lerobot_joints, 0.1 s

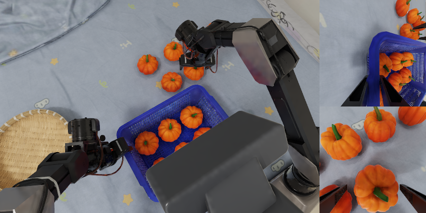R joints 6 128 -106 40 -8 36, 471 -303 48, 17 -8 -98, -51 -86 -2, 94. L joints -29 112 -73 20 -20 -26, 324 72 90, -3 -54 -84, -3 -84 54, 17. Camera 176 46 747, 31 -20 -93, -54 -84 0
{"right_j1.pos": 6.4, "right_j2.pos": 127.8, "right_j3.pos": -106.1, "right_j4.pos": 39.8, "right_j5.pos": -8.0, "right_j6.pos": 35.9, "right_grip.pos": 99, "left_j1.pos": -29.1, "left_j2.pos": 111.9, "left_j3.pos": -72.9, "left_j4.pos": 19.8, "left_j5.pos": -20.1, "left_j6.pos": -25.9, "left_grip.pos": 18}

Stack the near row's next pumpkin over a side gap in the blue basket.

{"right_j1.pos": 6.2, "right_j2.pos": 129.8, "right_j3.pos": -104.5, "right_j4.pos": 36.8, "right_j5.pos": -8.3, "right_j6.pos": 35.8, "right_grip.pos": 100, "left_j1.pos": -29.1, "left_j2.pos": 111.9, "left_j3.pos": -72.9, "left_j4.pos": 19.8, "left_j5.pos": -20.1, "left_j6.pos": -25.9, "left_grip.pos": 0}
